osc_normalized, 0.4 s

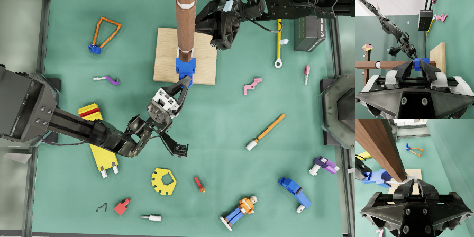R 215 -15 101, 7 83 -56, 100 -9 -1, 10. L 50 5 111, 74 -68 0, 0 1 -100, 20. Camera -154 8 795, 17 3 -98, 1 -100 -3

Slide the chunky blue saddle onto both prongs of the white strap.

[-0.006, 0.006, 0.006, 0.005, 0.004, 0.013, 0.99, 0.004, 0.001, 0.002, 0.000, 0.000, 0.000, 0.83]
